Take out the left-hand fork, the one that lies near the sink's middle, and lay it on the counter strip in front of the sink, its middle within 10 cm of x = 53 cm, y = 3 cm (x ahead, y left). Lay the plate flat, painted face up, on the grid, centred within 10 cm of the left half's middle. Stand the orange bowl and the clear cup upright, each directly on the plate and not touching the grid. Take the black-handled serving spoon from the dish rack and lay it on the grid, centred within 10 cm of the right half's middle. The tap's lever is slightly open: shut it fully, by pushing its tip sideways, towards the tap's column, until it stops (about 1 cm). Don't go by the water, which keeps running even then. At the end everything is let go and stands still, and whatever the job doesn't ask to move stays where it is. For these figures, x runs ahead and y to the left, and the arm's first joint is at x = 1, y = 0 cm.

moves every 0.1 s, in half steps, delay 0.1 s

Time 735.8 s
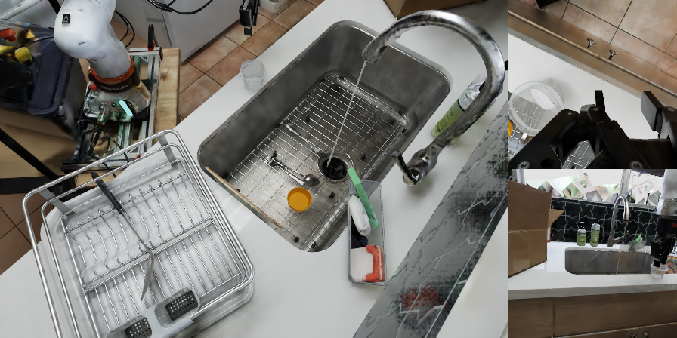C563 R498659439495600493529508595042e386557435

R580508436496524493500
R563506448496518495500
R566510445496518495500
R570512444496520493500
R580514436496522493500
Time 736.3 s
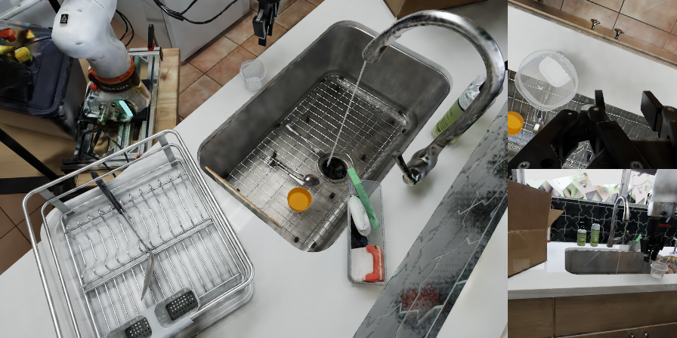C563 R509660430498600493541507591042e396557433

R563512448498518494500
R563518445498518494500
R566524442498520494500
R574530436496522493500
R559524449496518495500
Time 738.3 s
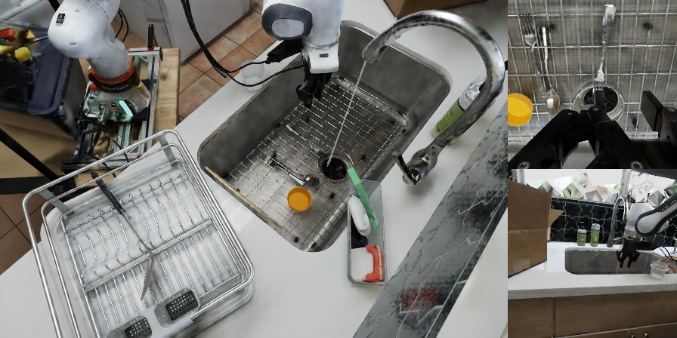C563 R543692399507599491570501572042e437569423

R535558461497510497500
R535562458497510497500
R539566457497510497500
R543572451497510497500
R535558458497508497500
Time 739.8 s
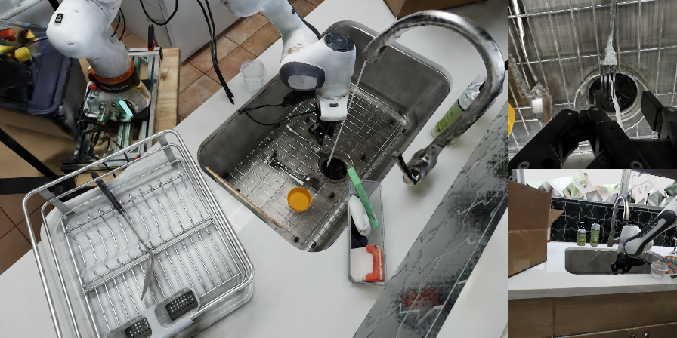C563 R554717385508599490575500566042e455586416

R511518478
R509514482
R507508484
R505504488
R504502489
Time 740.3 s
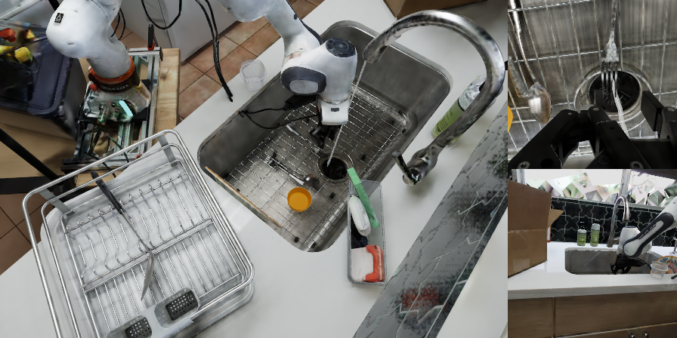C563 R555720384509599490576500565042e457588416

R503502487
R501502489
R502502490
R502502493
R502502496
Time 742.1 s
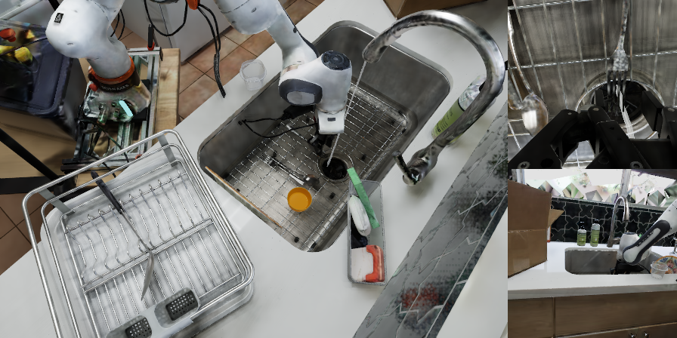C563 R555729383509599490575500566042e460594414

R503520495
R503520495
R503516495
R503516495
R502516493
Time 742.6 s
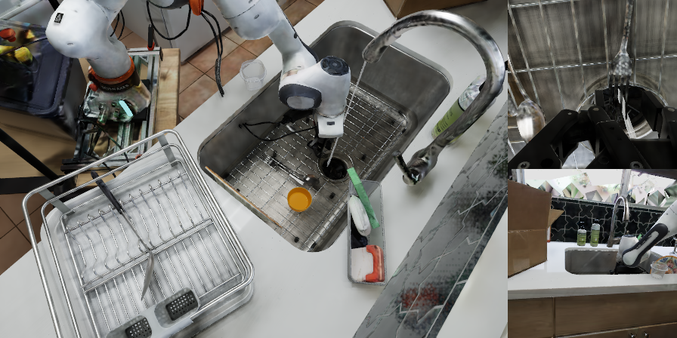C563 R555732382509599490575500566042e461596414

R501518494
R501512494
R502508496
R502502496
hold
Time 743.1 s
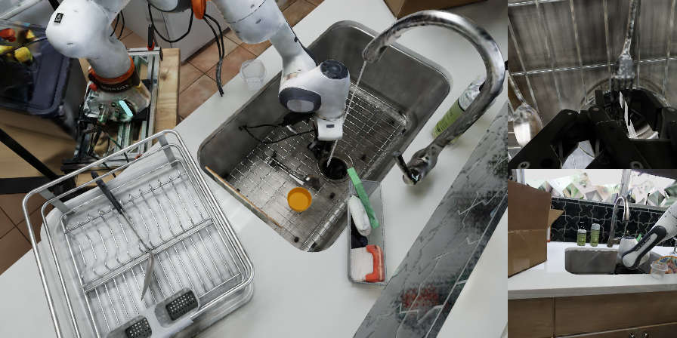C563 R556735382509599489575500566042e462598413

R500500497500504500460
R499500498500504500460
R499500498500504500461
R499500498500504500470
R498500501500504500479
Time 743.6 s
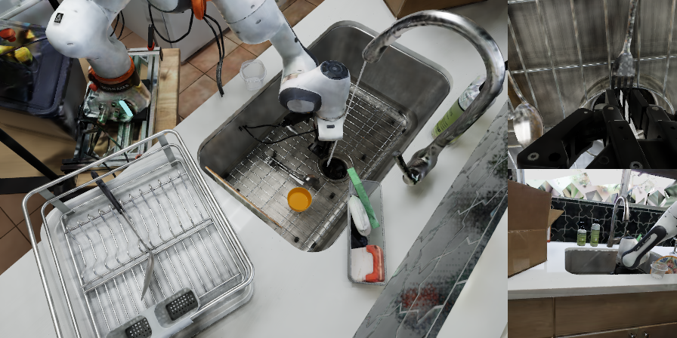C563 R556735381509599489575500566017e462598413

R498500501500502500483
R498500501500502500483
R498500501500500500483
hold
hold
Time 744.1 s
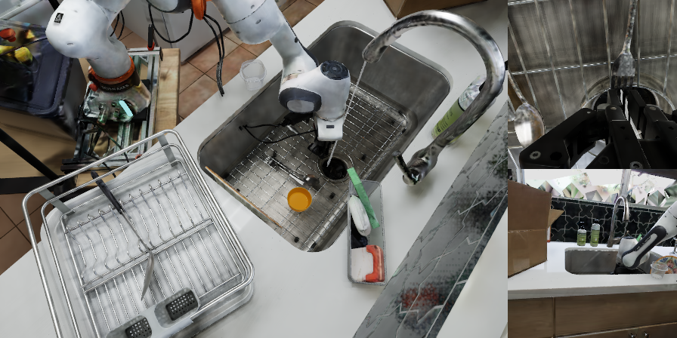C563 R556735381509599489576500565017e462597414

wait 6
R500488503
R500476503
R513450513
R525424521
R529420525
R523426525
R510450518
R501470510502504506490
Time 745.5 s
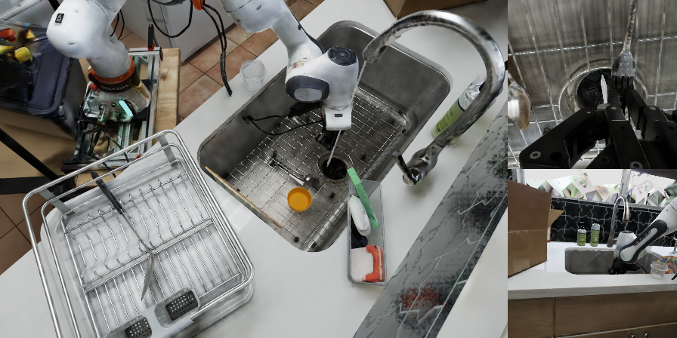C563 R561726385511599489575499566017e461595415

R493484504502504506490
R493488501502504506490
R493488501
R496488501
R497488500
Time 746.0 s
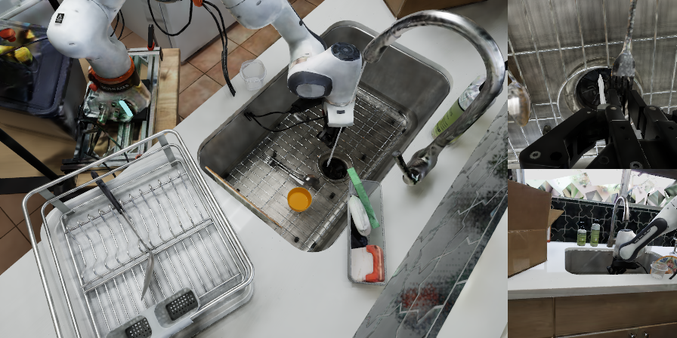C563 R561724385510599489575500566017e461594416

R498490501
R497492503
R497496503
hold
hold
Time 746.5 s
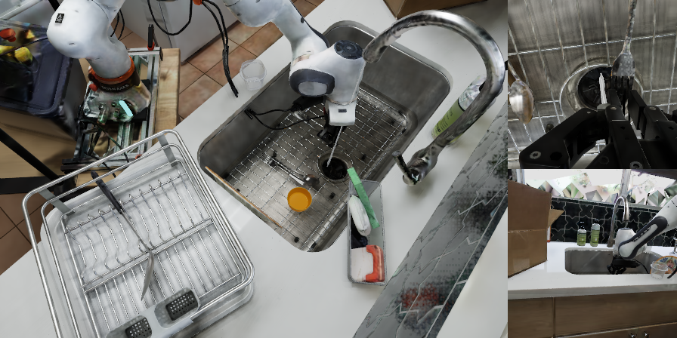C563 R561723385508599489576501565017e460593416

hold
hold
hold
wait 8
R504490507500492497490
R504482515500488497490
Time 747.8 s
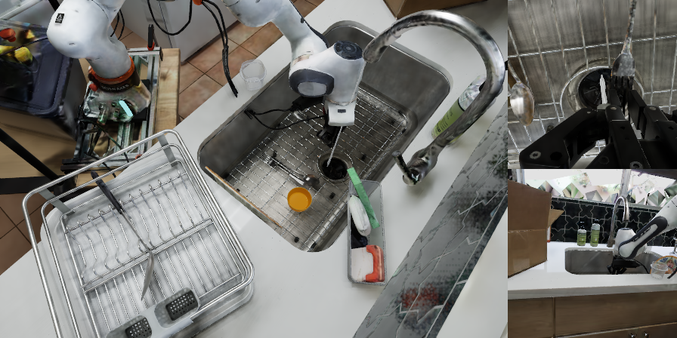C563 R560723385508599489576501565016e460593416

R507462530500474497490
R509444542500462497490
R508428550499452498490
R504420554498448501490
R499418552497446503490
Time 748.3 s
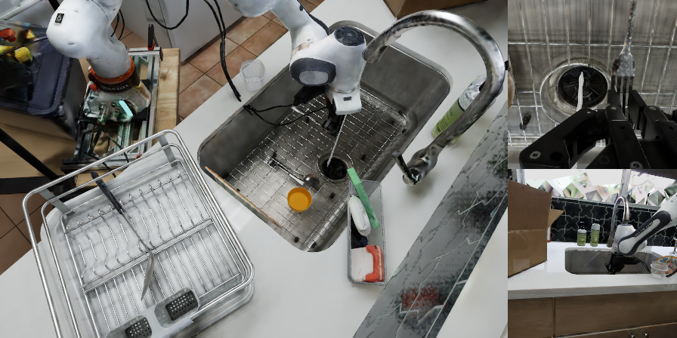C563 R564714394512599493560498580016e457588417

R498418551497444503490
R497420549496444501490
R497422547496444501490
R497422547494444502490
R499424545494444502490
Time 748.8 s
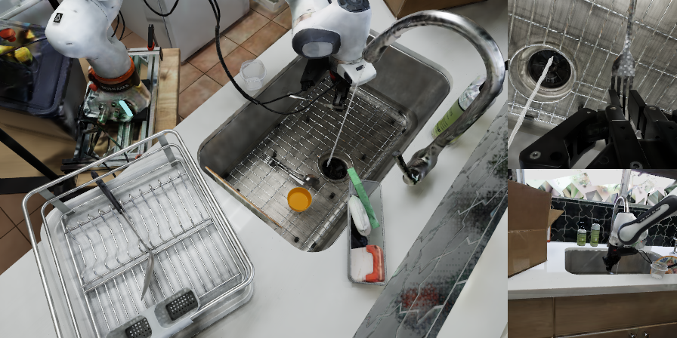C563 R565699407514599498529498596016e451581419

R500424544494444502490
R503424544496446501490
R502424546496446501490
R503424547496446501490
R499428552498446501490
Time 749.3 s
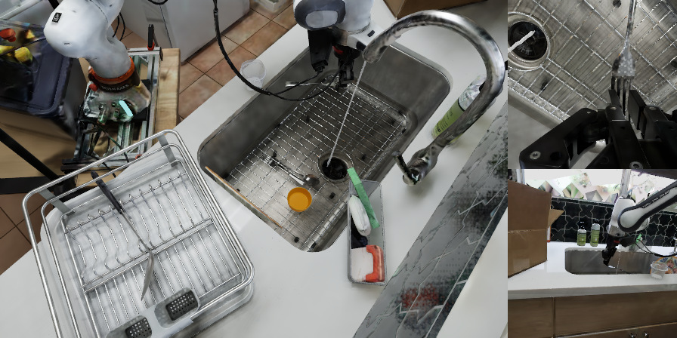C563 R565686417514599501498499600016e446576420

R496428555498446501490
R487436560500448500490
R482440562500450500490
R483456545500464500490
R469466544500466500490
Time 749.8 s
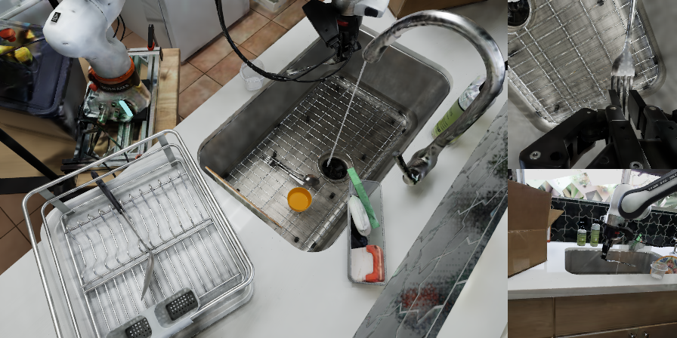C563 R563673432513599505463500593016e440571423

R459474547500466500490
R452476548500468500490
R443478553500470500490
R435480554500472500490
R430484553499472498490
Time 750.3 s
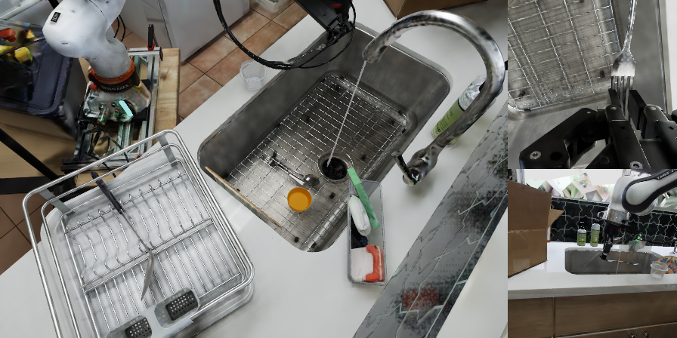C563 R554670444511599509444499583016e434568426

R449486532499480498490
R450488531497482497490
R450488537499480496490
R443490547499478496490
R461490535501484494490
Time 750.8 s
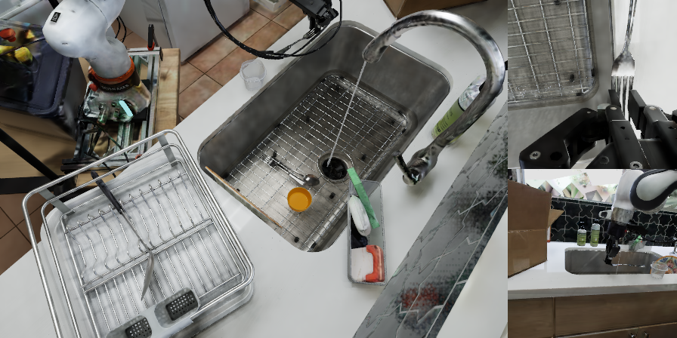C563 R542669454507599510432498574016e426564430

R467502530499486493490
R476514525499488493490
R481522524502488493490
R491528518502492493490
R503526510502496493490
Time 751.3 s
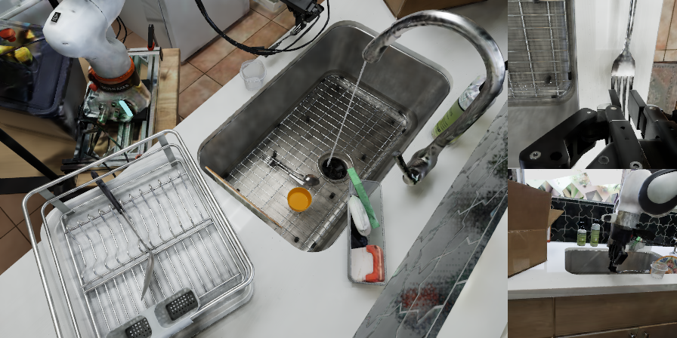C563 R534673460506599510426498567016e422562433

R511520504501498492490
R517516502501498492490
R520508502502498493490
R523508502502500493490
R525510502502500493490
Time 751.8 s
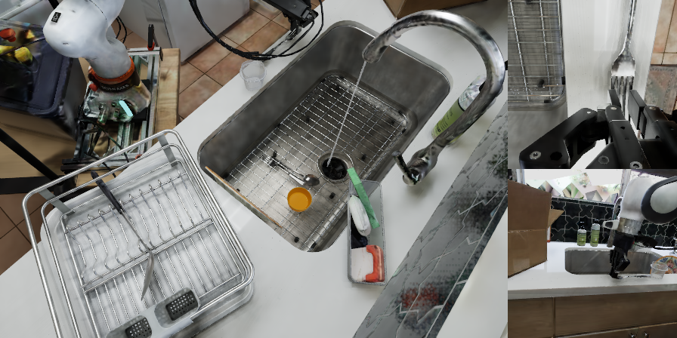C563 R532677461506599510425498567016e422562433

R528514503502500493490
R528516503502500493490
R528512503501500494490
R528506503501500494490
R530502501501500494490
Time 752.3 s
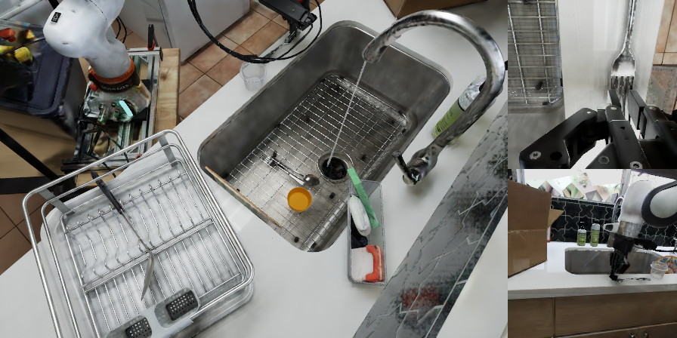C563 R532680461506599510426498567016e423562433

R531498500499500493490
R531498500499500493490
R531498500499500493490
R526498500
R520500499
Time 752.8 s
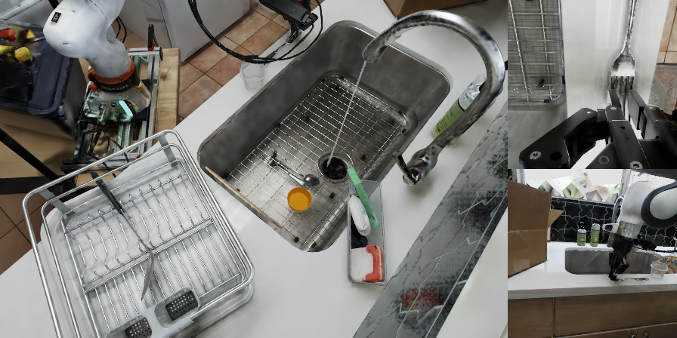C563 R533680461509599510425500566016e424562432

R516498500
R510498499
R506498501
hold
hold
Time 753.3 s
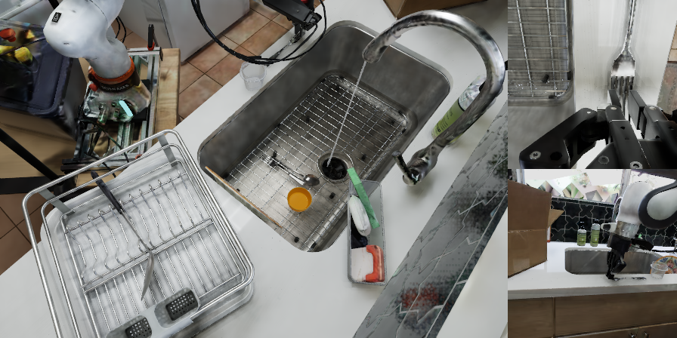C563 R536680461510599510425500566016e425563432

R496500501
R494500499
R496500498
R496500498
R496500498
R496500498
R496500498
R496500498500500500528
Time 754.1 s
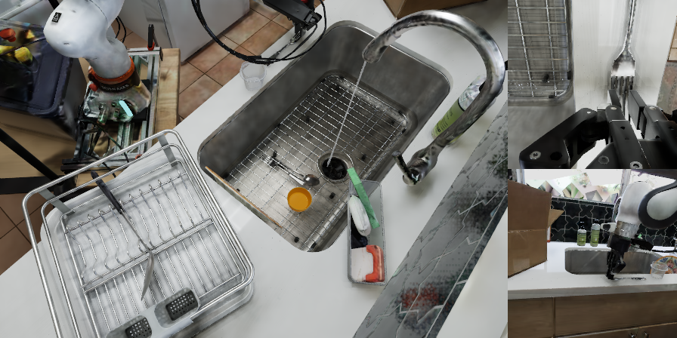C563 R536680461510599510425500567016e425563432

R496500498500500500528
R496500498500500500527
R496500498500500500518
R496500498500500500509
R496500498
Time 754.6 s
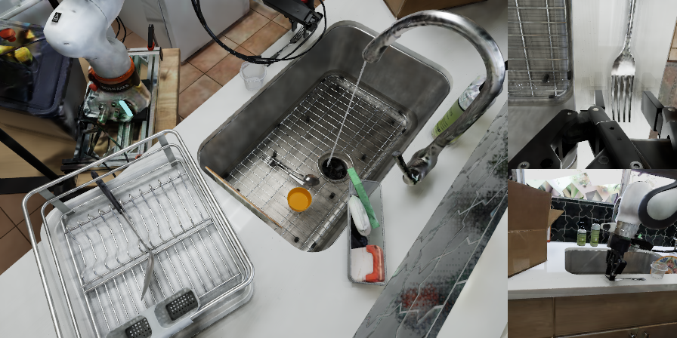C563 R536680461510599510425500567044e425563432

R496500498
R496500498
hold
hold
hold
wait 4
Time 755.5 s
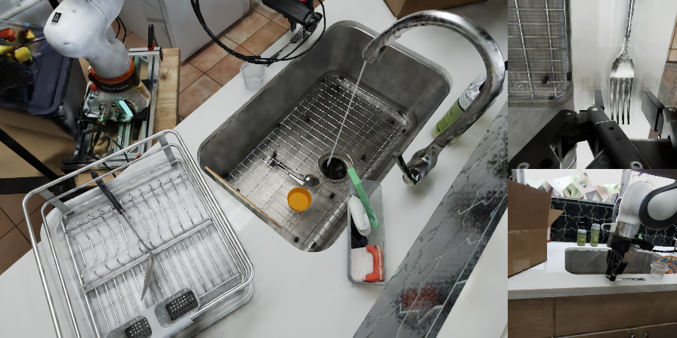C563 R535680461509599510426500567044e425563432

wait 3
R502484499
R502470496
R498434476501504502500
R492404460500506503500
R487406438500514503540
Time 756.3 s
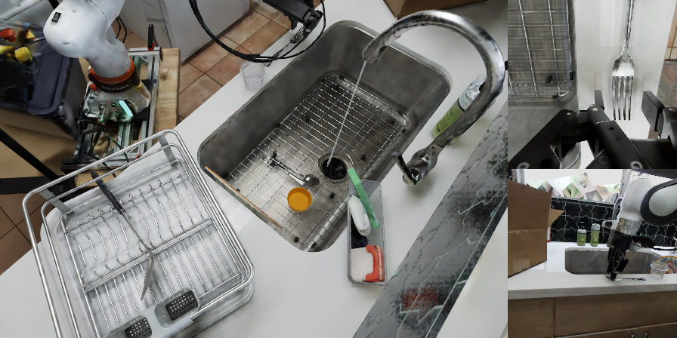C563 R535674458510599510428500569044e421562433

R481422424500520503540
R476444418498524504540
R478470443499518506532
R474486441499522506524
R470494436499526506515
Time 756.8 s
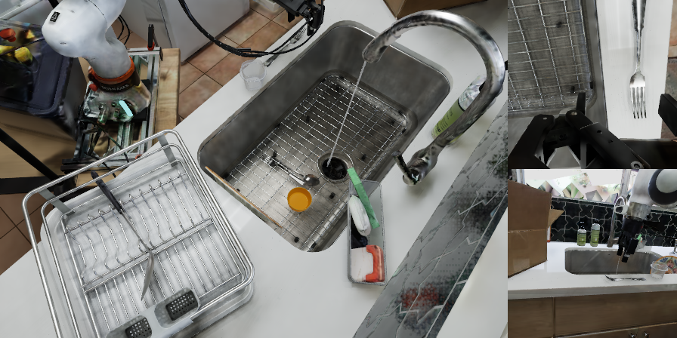C563 R532663444510599507437501577081e412559434

R467494423499532506506
R473494439499526506500
R472492438499528506500
R470492436499530506500
R467492423498534504500
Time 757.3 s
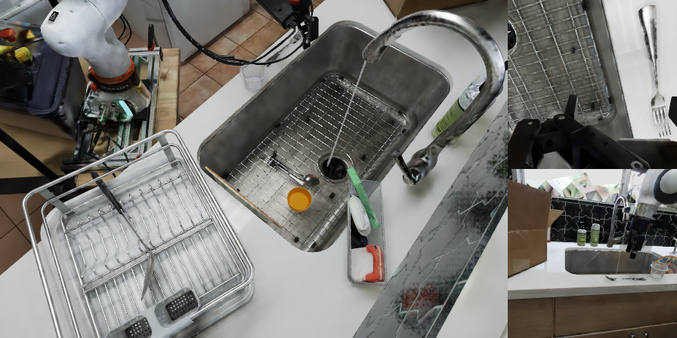C563 R528662431509599505449501586088e409558434

R474492441498526504500
R472492438498526504500
R471492433498530504500
R468492420497534505500
R474494438497526505500
